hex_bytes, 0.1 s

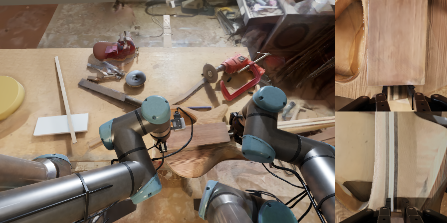R 285 680 233, 4 100 2, 13 2 -99, 20. L -15 693 206, 3 100 1, 17 1 -99, 35. Camera 757, 1 90 45, 100 -1 0

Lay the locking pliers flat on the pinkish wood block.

80F7F3757800800800B7D7F47F9760800800800248
